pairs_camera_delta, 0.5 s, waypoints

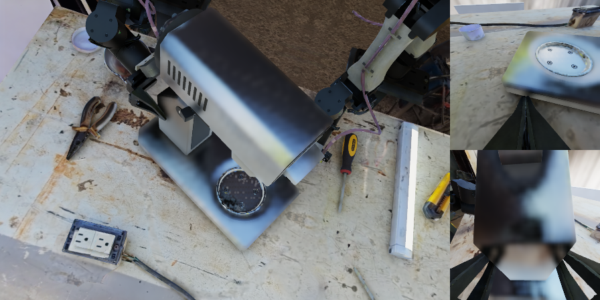R -97 -96 741, 68 73 3, -68 65 -33, 77. L 144 59 822, -51 86 6, -85 -51 12, 0. Camera 761, 13 -41 -90

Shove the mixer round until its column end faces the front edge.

R: rotation rx=-1.9 ry=-0.7 rz=+3.3 grip=-33 | L: rotation rx=+0.0 ry=+0.0 rz=-0.1
